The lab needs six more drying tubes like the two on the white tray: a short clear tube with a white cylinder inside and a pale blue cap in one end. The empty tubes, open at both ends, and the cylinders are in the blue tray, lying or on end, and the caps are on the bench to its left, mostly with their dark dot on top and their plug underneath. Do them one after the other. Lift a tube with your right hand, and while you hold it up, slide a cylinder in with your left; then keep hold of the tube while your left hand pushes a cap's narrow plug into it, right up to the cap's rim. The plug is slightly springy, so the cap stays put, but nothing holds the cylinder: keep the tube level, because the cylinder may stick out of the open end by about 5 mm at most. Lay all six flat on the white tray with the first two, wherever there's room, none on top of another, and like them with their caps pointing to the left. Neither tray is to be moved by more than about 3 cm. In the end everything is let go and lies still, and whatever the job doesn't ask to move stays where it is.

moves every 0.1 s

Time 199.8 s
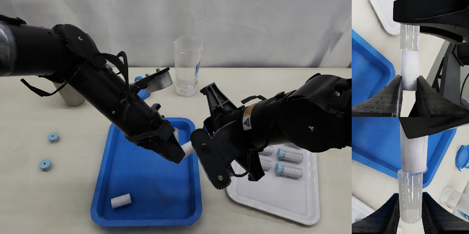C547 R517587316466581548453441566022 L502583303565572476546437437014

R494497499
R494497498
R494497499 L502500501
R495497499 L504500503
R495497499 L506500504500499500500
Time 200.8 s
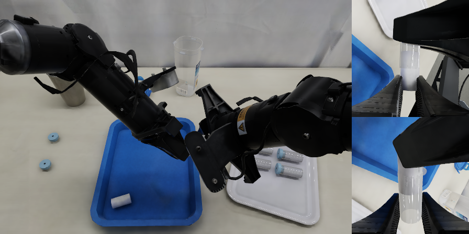C547 R515587315466581548453441566022 L505584305565572475547436439014

R500498501 L506498505
L504499502
L502499502
L502499502
L502499502
L502500502
L501500502
hold
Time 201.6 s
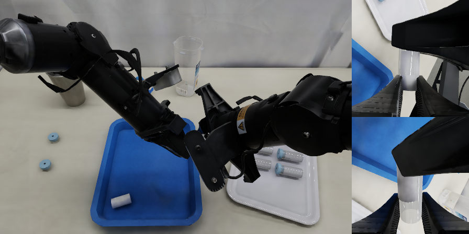C547 R515586315466581548453441565022 L506584306565572475547436439014

hold
hold
hold
hold
L500500500501499500522
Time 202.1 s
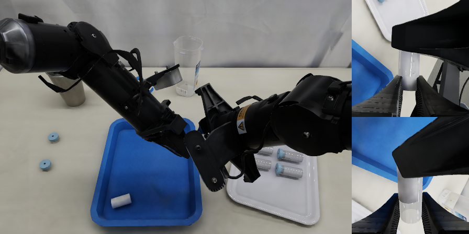C547 R515586315466581548453441565022 L506584306565572476547437438019

L500500500501499500522
L500500500500499500512
hold
L498499499
L498499499
hold
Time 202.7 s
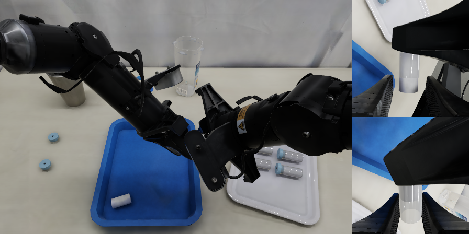C547 R515586315466581548453441566022 L507584306565572477547437438036

L492499495
L486498491
L475500487501500501500
L467502486501499502500
L474501490
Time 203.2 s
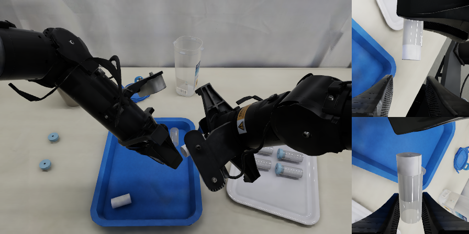C547 R515586315466581548453441566022 L499584301565573477549437439036

L471506499502497505500
L466511507504496509500
L461515510504494511500
R500496500 L459517513504493513500
R501492500 L458517514503492513500
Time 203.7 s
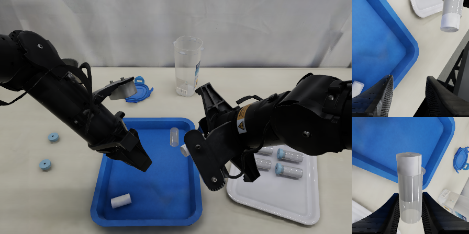C547 R515586315466580548453441565022 L485588303557580484560446441036

R501489500 L458517515503492514500
R502492499 L470512511502494510500
R503487498500501500490 L470512512502495510500
R505480498 L466513513502494511500
R506474498 L459516515503493513500
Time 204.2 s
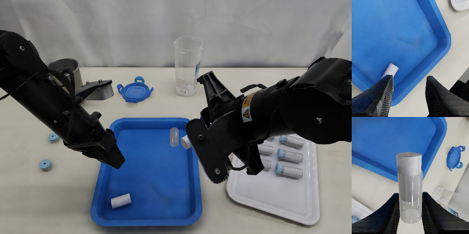C547 R515579315465579550454439564022 L472593308546588490571456445036

R504481498 L469513511502494510500
R505481498500500500490 L469512511502495510500
R507477498 L465513513502494511500
R508471498 L459516515502493513500
R506479498 L469513511501495510500
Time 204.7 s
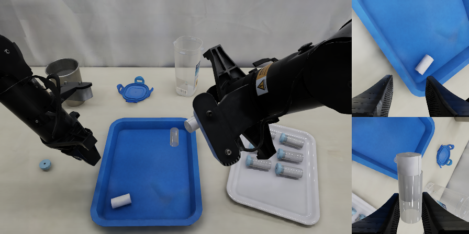C547 R516569315464578551454438563022 L458598312534594496581468451036

R506481498 L468515511500495510500
R506480497499501500490 L465518511499495511500
R507475497 L459520514500493513500
R506482498 L469515511500495510500
R504491498 L468514512500496510500
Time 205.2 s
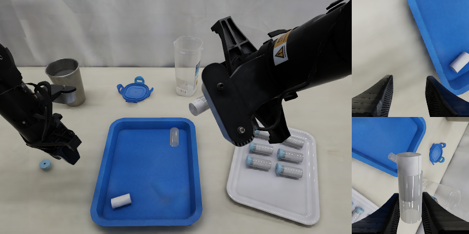C547 R517560315464578551454437563022 L446603316521598497588479457036

R503499498 L465516514500496511500
R503501499 L461517516500495512500
R502501499 L469514514501496510500
R502501499 L473512512501497508500
L476510511501497507500
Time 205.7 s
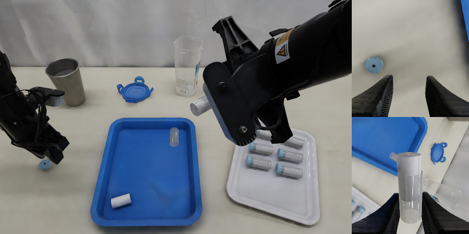C547 R518560315464579550454438564022 L435607319511599498591489461036

L477510511501498507500
L480509510500498506500
L483508509500498505500
L486507508500499504500
L487506507501499504500
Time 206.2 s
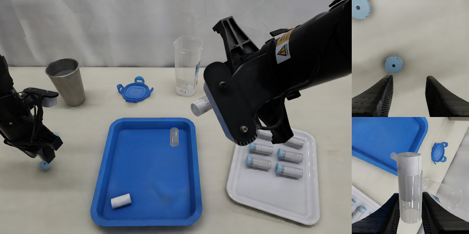C547 R518560315464579550454438564022 L429610322504600498593495464036

L488506507501499504500
L488506507501499504500
L488506507500499504500
L490505506500499503500
L493504505
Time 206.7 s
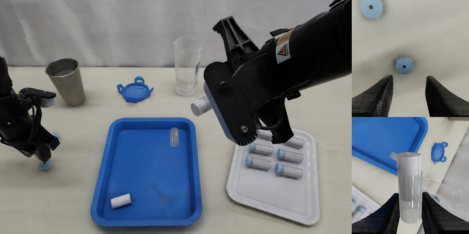C547 R518560315464579550454438564022 L426611323501600498594498465036

L495503504
L496503504
L496503504
L496503504
L497502503
L498501502
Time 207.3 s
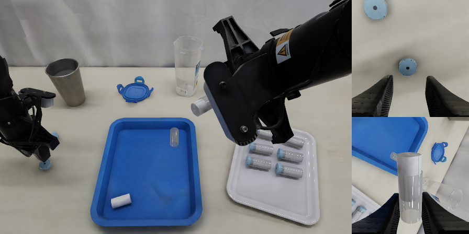C547 R518560315464579550454438564022 L425612323500600498594499465036

hold
hold
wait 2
L500506501
L500512501
L500517500
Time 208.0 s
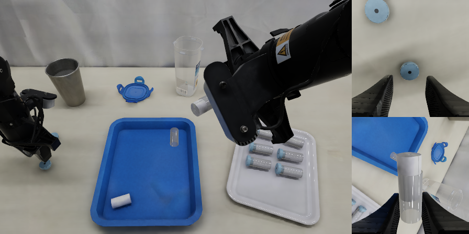C547 R518560315464579550454438564022 L424614325500600499594500465036

L500517499
L500516497
L501513496
L501510496
L501510496
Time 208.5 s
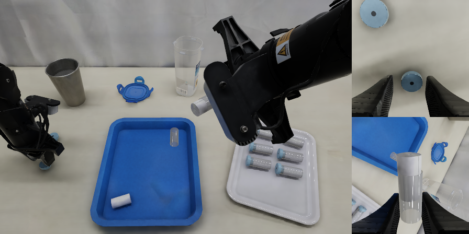C547 R518560315464579550454438564022 L424619325500600499594500465036

L501510495
L501511495
L501510495
L501507495
L501504495
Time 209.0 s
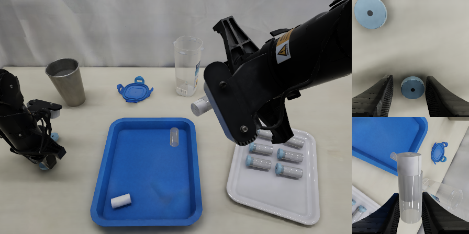C547 R518560315464579550454438564022 L424622325499600499594500465036

L501502495
L501502495
L501502495
L501501496
L501501498
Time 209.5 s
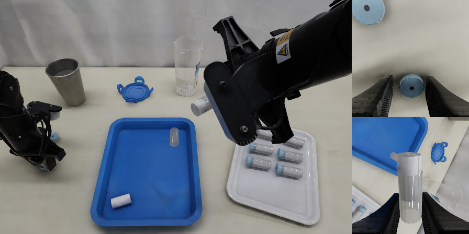C547 R518560315464579550454438564022 L424622324499600498594500465036

hold
hold
hold
L501500500500500500464
L501500500500500500464
L501500500500500500476
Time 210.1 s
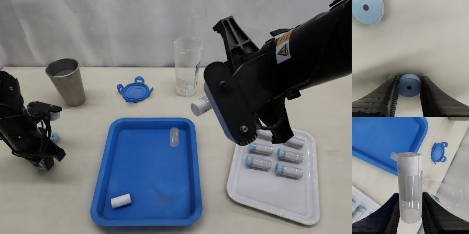C547 R518560315464579550454438564022 L424622324499600498594500465024

L500500500500500500477
L500500500500500500477
L500492500
L501485500
L507475504505500500490
L512466509509500501490
L523466514515501501490
L530470514518502501490
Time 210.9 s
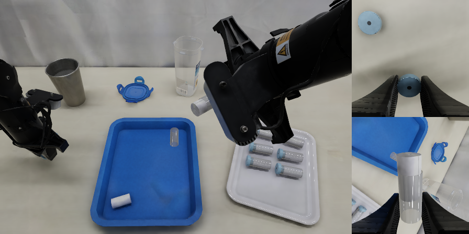C547 R518560315464579550454438564022 L428615326500600506594502465024

L523479511515502501490
L527477513518502499490
L533473514520502498490
L542468513523503495490
L546465512524503493490
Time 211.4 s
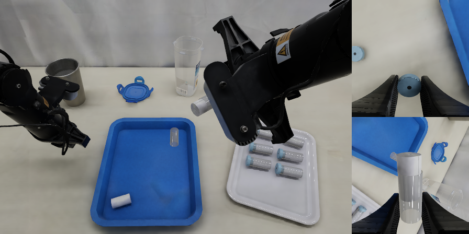C547 R518560315464579550454438564022 L443606330503595532593509463024

L548463508524504490490
L549461504523505488490
L550460499521506486490
L550459495520507484490
L550459490518507483490
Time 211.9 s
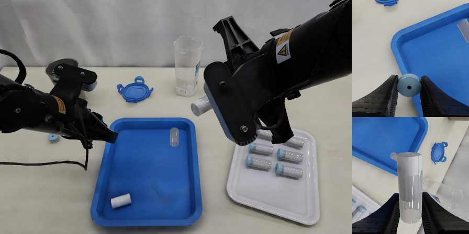C547 R518560315464579550454438564022 L463593329522581555591504458024

L549458486517508482490
L548457482515508481490
L546457478514509480490
L543457474513510479490
L541456472511510478490
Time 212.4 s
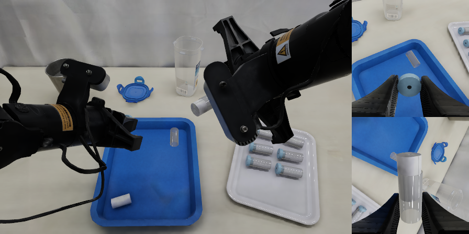C547 R518560315464579550454438564022 L481579319547561564585490448024

L538456469509510477490
L536455466509511477490
L533456462508512477490
L530457460507513478490
L529462468505511480490
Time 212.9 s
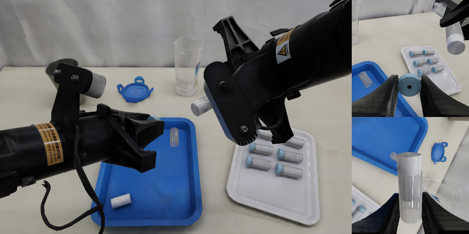C547 R518560315464579550454438564022 L495565305570539559570472435024

L529467477504510483490
L526476491503507489490
L522483500502503493490
L519489506502502496490
L516491506502501498490
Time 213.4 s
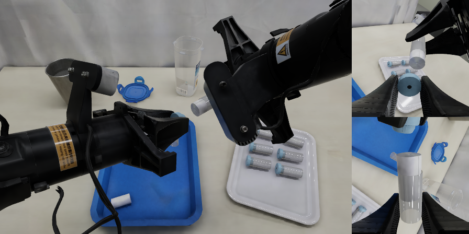C547 R518560315464579550454438564022 L503560303578530555563466430024

L512491505502501498490
L511491505502501498490
L510492505
L511492505
L512492505502501498490
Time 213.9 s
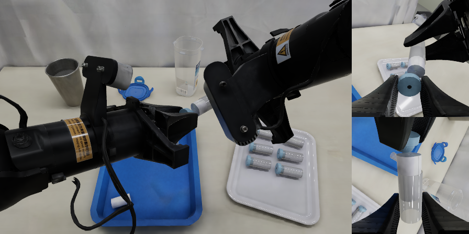C547 R518560315464579550454438564022 L506560305578531555563466430024

L510492504502501498490
L507491502502501498490
L505491501502501498490
L505491501502501498490
L504492500502501498490
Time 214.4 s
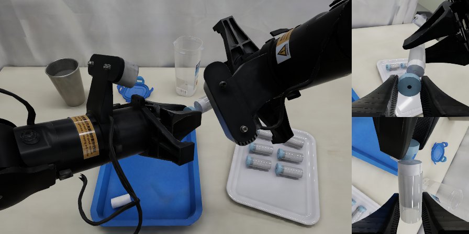C547 R518560315464579550454438564022 L507560305578530555563466430024

L504492500502501498490
L504493500
L503495500
L502497500
hold
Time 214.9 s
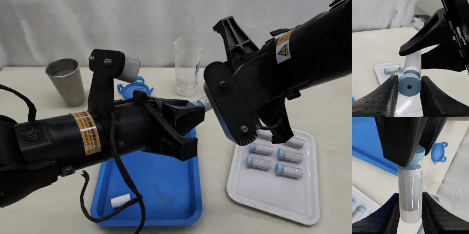C547 R518560315464579550454438564022 L508558306579528555562466429024

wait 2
L501500501
L502500502499500501490
L502500503
L502501503
L501503503500499502490
L501503503500499503490
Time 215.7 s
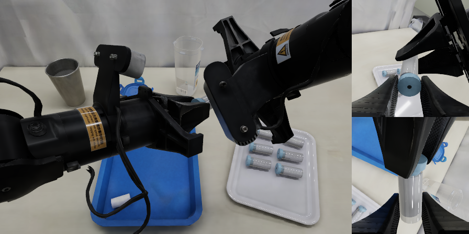C547 R518560315464579550454438564022 L510557306579527555561467428024

L500501503502500505490
L500499503504501505490
L500498502507502504490
L500497502509502503490
L500497502513502499490
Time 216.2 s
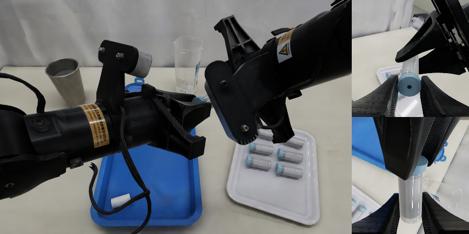C547 R518560315464579550455438564022 L510557307579527555561476425024

L501497502516502494490
L502499502518501489490
L502500502518500486490
L501499502513499489490
L501499502508499493490
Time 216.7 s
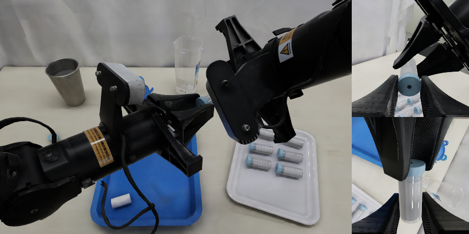C547 R519560315465579550455439565022 L512557307582505557557485419024

L502501503504499496490
L501501502502499497490
R498500499
R497500499
R497500499
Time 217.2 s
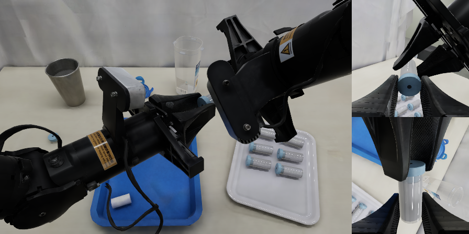C547 R519560315466579551454439564022 L512557308582501557556485419024

R497500499
R497500499
R498500499
R498500499
R498500499
R498500499
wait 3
L500501501500500500517
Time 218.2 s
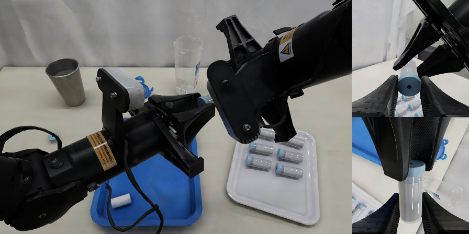C547 R519560315465579551454438564022 L512557308582501557557485419025

L500501501500500500517
L500501500500500500513
R507501505
R510501506502502498490 L499498500
R509501505502502498490 L499498500
